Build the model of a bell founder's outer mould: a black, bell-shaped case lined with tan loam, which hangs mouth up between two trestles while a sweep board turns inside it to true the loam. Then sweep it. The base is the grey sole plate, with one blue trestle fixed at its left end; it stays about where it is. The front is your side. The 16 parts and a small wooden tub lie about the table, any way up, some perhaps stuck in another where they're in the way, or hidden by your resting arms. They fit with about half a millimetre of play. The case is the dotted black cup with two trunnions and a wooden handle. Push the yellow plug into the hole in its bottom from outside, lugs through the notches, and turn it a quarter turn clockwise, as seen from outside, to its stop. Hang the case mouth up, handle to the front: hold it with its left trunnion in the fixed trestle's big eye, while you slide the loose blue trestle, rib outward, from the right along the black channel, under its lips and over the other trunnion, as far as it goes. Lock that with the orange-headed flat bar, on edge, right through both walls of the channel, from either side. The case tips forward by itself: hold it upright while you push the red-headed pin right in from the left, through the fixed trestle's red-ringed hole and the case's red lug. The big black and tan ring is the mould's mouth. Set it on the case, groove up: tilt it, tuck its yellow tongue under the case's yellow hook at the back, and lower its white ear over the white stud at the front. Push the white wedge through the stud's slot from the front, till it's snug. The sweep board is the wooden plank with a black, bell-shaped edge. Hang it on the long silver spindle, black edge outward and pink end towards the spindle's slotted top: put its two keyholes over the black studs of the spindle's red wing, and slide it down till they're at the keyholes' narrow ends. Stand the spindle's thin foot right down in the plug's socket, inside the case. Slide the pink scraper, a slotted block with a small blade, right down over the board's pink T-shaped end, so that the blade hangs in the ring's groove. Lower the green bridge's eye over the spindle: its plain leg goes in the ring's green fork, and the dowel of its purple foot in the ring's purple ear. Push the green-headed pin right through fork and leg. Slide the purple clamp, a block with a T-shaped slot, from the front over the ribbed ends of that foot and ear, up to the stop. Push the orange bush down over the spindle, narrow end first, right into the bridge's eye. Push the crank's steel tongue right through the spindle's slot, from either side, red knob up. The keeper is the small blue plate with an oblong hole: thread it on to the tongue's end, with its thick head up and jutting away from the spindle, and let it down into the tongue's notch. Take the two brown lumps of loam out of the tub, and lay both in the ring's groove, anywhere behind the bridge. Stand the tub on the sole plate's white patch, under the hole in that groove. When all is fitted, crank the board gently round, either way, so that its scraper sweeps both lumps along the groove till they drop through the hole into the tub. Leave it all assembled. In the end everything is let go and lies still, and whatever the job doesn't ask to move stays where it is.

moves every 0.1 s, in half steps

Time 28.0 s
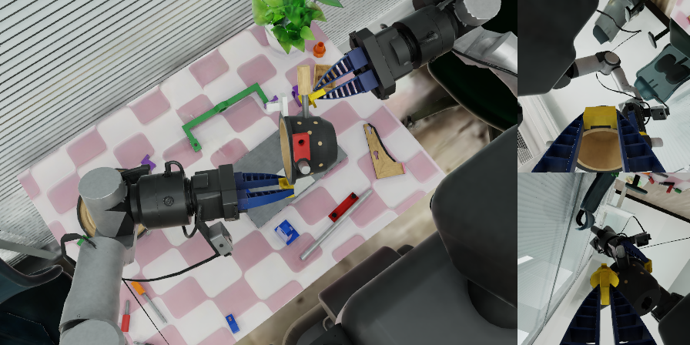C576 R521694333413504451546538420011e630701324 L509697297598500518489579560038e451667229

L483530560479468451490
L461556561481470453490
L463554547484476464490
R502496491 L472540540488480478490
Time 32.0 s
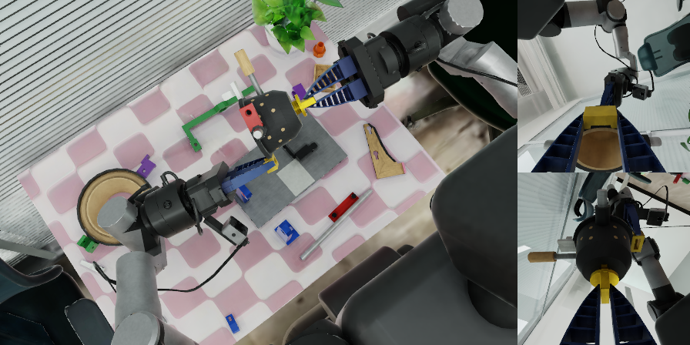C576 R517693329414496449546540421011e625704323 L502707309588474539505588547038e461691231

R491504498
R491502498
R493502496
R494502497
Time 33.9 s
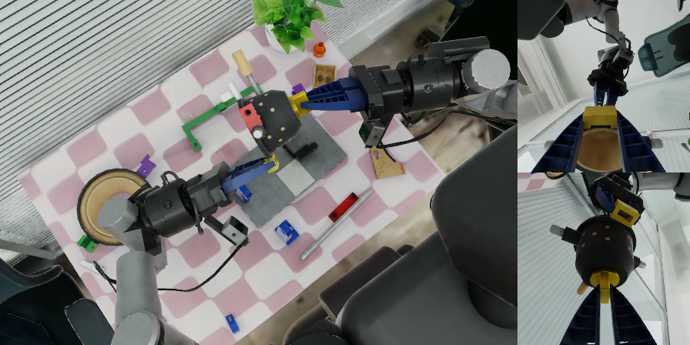C576 R514694330401502484511437423011e646696315 L503707308588474539505588548038e461691231

R504500493445516474490
R502500491452514478490
R501498490465510485490
R501498490475506488490
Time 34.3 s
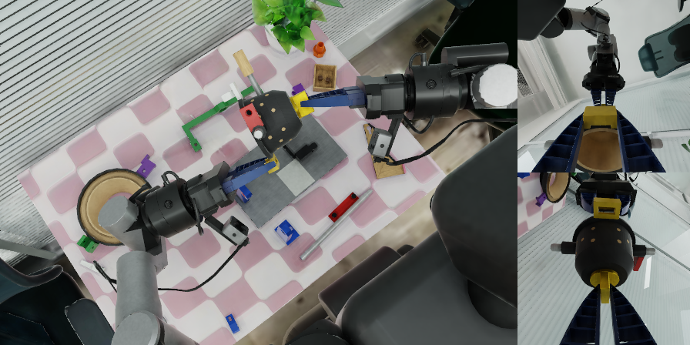C576 R514694331401511493494415448011e652679327 L503707308588474538505588548038e461691231

R501498493481504491490
R501498493487502494490
R500498492494500497490
R500498492
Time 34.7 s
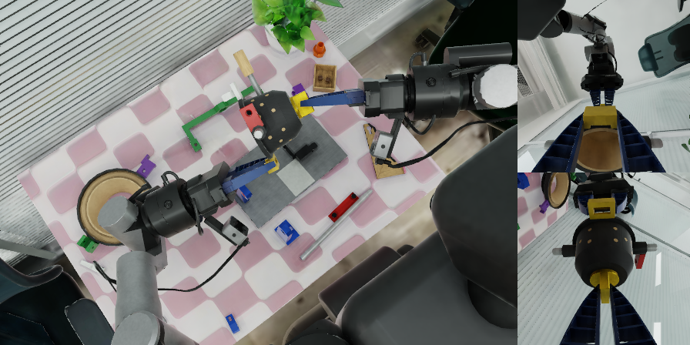C576 R514695331401514495490412454011e651671331 L503707308588474539505588548038e461691231

R501498493
R501496493
R501496493
R501496493
R501496493
R498496493
R498496493499498499514
R501496493499498499509
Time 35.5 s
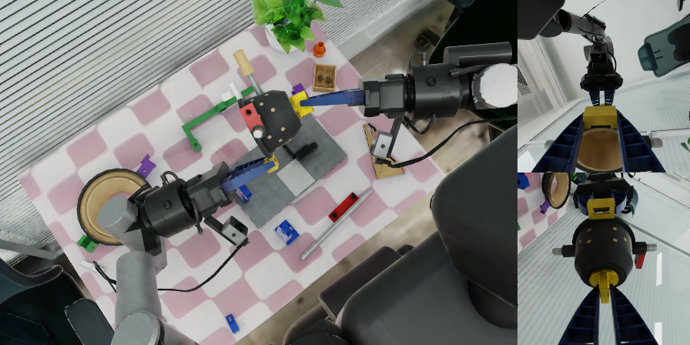C576 R514694330401515494489412454017e651670332 L502707309588474539505588547038e461691231

R501496493500498500506
R500498494 L503498497
R500498494 L503498497
R500498494 L503498497
R512498495 L503498497
R522496496 L504498498
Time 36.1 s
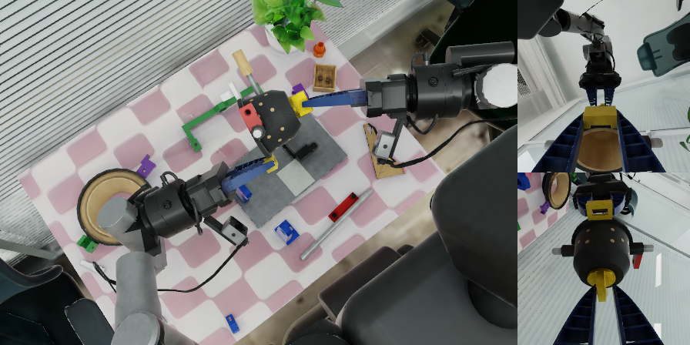C576 R516694330401515494489412454020e653671330 L502708309588474539505588547038e461691231

R540494498
R554490500
R536494502
R514498502
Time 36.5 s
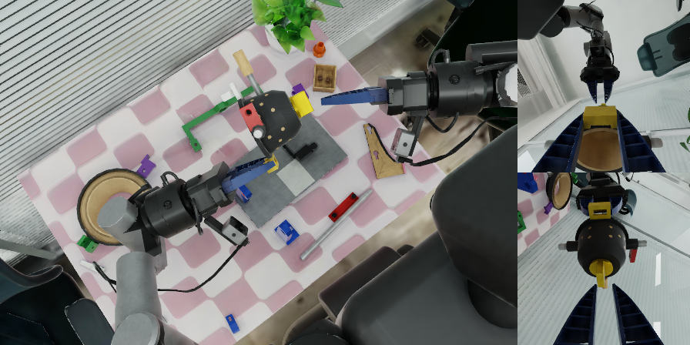C576 R523693331401515494489412454020e659673321 L503708309588474539505588547038e461691231

R501500496
R500500494
R500498494
R500498497
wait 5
R499514489506494500529
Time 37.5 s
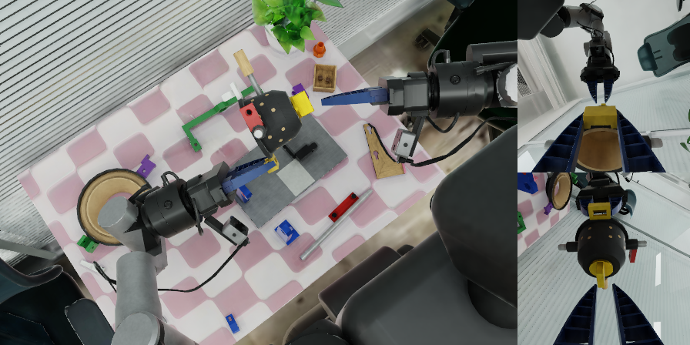C576 R523693330401515493490412453026e659674321 L503708309588474539505588547038e461691231

R498528482513488498529
R493556472524478497517
R488578460534468495500
R486590455537466495500
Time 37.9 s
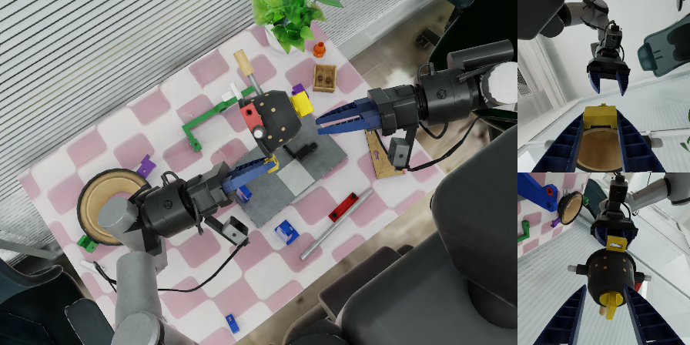C576 R522706322405521478499424435048e655684319 L503707309588474539505588547038e461691231

R486594453541464494500
R486598450541462494500
R486596450542462495500
R485594451539462495500
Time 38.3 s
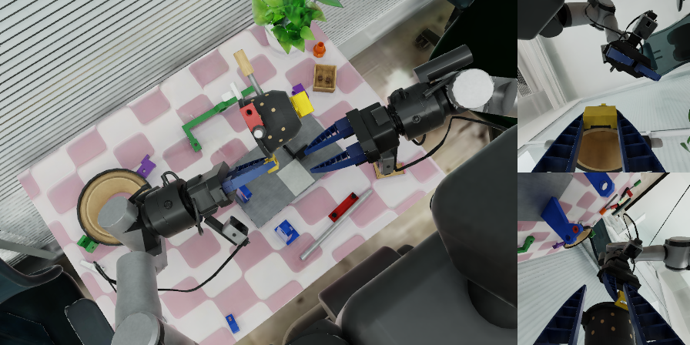C576 R519726312414534461517448417048e645693321 L503707309588474539505588547038e461691231

R485596448541462494500
R485596448542462495500
R486594444541460494500
R487596445541462494500
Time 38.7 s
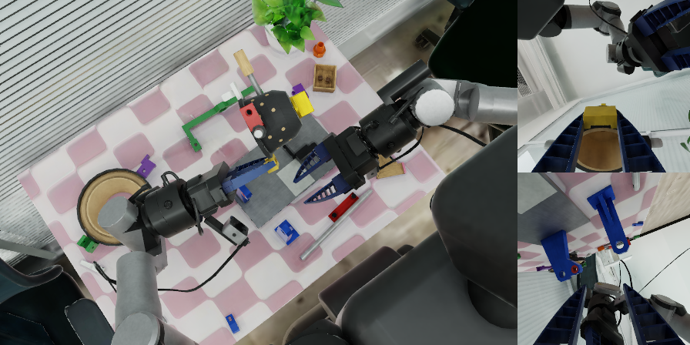C576 R517746301428551453540474412048e634698325 L503707309588474539505588547038e461691231

R487594445542460495500
R487592445541462494500
R487586448538464494500
R492562458527474497500
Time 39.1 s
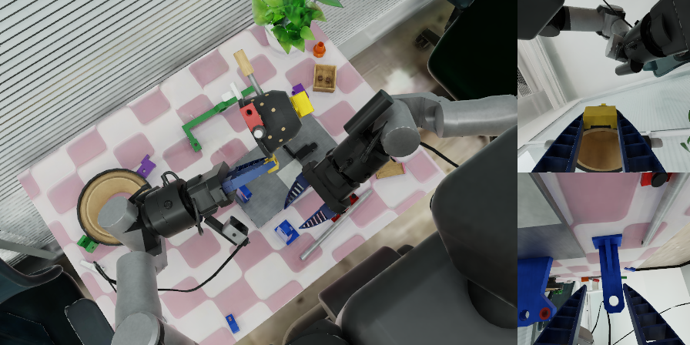C576 R514764291443568453561496421048e622702326 L503707309588474539505588547038e461691231

R493542472518482498500
R498522487510492498500
R500506494
hold
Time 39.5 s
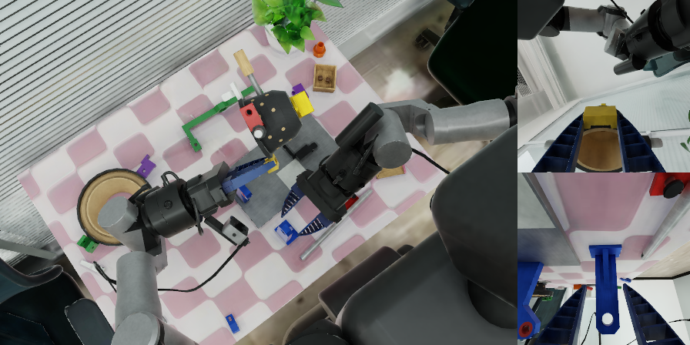C576 R514768289446571454565501424048e618704326 L503707309588474539505588547038e461691231

hold
R492516490
R482532481
R479534478
R481528483
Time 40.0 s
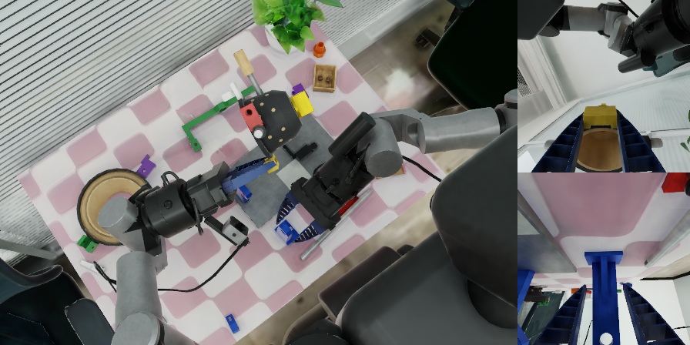C576 R511773285446571454565500424048e615706323 L503707309588474539505588547038e461691231

R484520488
R487516491
R490510493
R493508496
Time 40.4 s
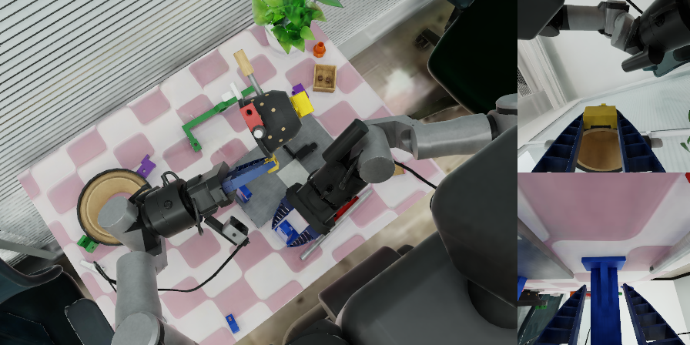C576 R509776283446571454565500424048e612708322 L503707309588474539505588547038e461691231

R496504499500500500460
R499502501500500500460
R499500501500500500466
R499500501500500500469
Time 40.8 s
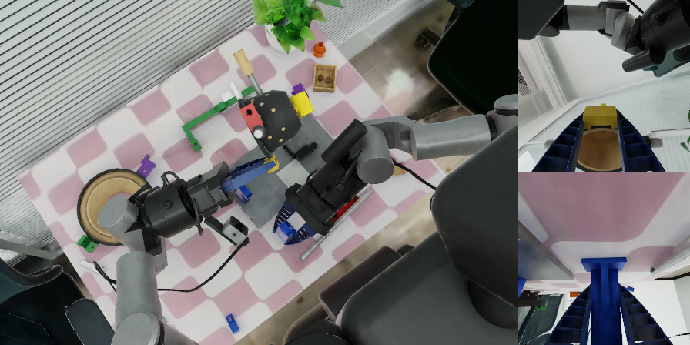C576 R508776283446571454565500424032e612708321 L503707309588474539505588547038e461691231

R499500501500500500469
R500500500500500500469
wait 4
R500492500 L493494499499502510490
R500484500 L486490498500502521490
R502472513 L467478495499500540490
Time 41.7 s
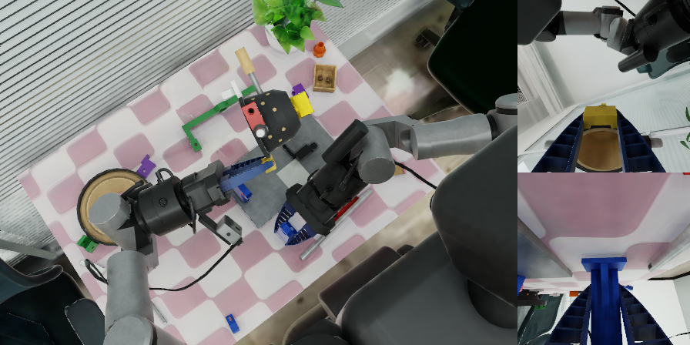C576 R509774283447571454565500424032e613707322 L501706308591484538496588547038e458685229

R503462530 L457472491497502554490
R515466567 L438470488499498561490e450366466
R525476595501502501490 L433476485499494564490e464364459
R532488623 L424484477499488564490
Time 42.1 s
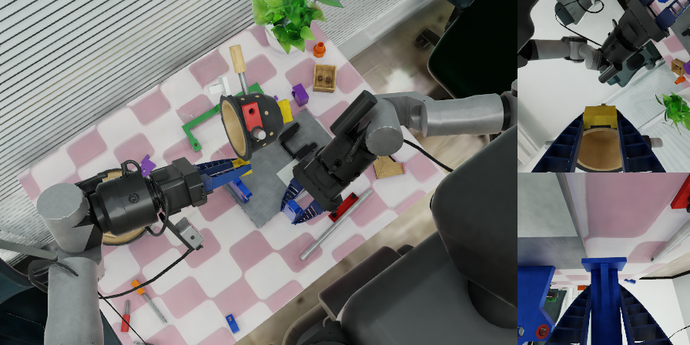C576 R513769297447571453566500425032e616702328 L489701305588525540458579545038e449662220

R533490627 L421484471502484561490
R533490630501506499490 L419486462503474554490
R533488630 L420482454505468551490
R535488629 L428484440511464545490e545406379
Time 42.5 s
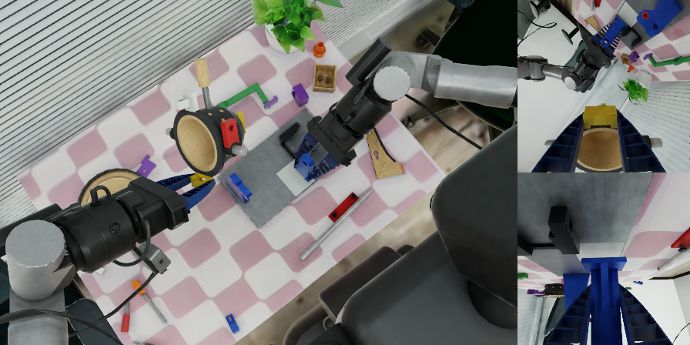C576 R521767321446571454565500424032e618696333 L473698297564553556424554536038e452643200

R533488630 L436486434515460537490
R532494620 L451510426516458528490
R527498611 L462526425517460523490
R515516573 L478562432509470519490
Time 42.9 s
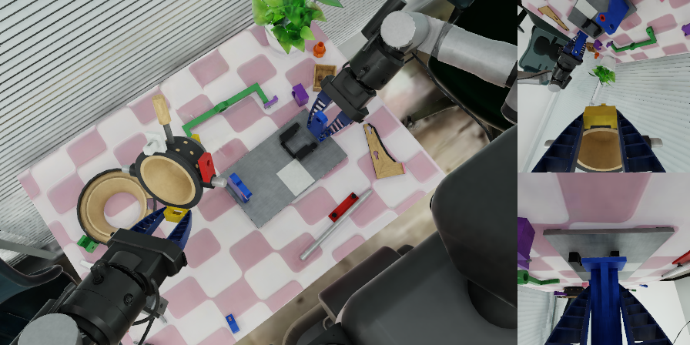C576 R528767343446572455564500424032e614693337 L464701283534555576407532518038e464630180

R503532541 L487584445505480518490
R499532513 L506598478505496512490
R496522504 L517606502505506507490
R494508500 L533610532507522504490e445596542
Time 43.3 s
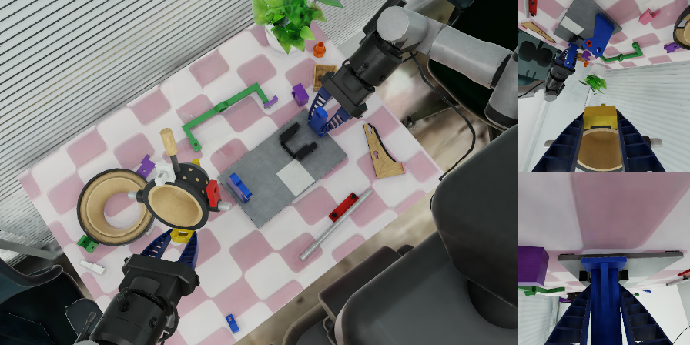C576 R528773347446572455564500423032e608694337 L465717279528554579405526516038e465639175

L541622553507534504490e447650547
R497496500 L562632583509554505490e442692577
R497496500 L592644616512572505490e435722622
L625646645512594508490e431726678
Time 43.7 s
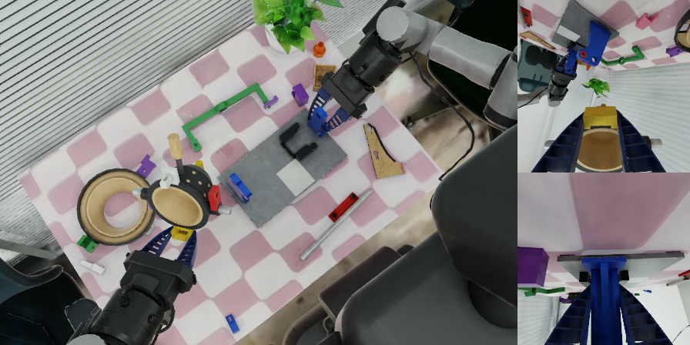C576 R528773347446572455564500423032e608694337 L464727282534550580406522526038e462656178

L649642667509610514490e434716731
L659626673507622522490e444684773
L656604668506626529490e464638799
L633574648506618538490e486582792
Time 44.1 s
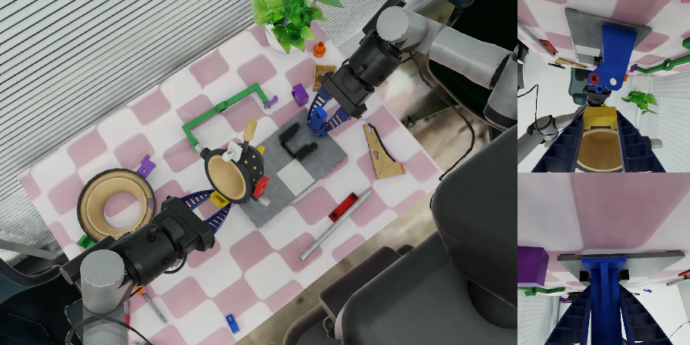C576 R528773347446571455564500423032e608694337 L482744302566551555432512572038e457681206

L601542621509602541490e513532760
L560510592512576535490e530496694
L533506565510558531490
L528510552512552532490
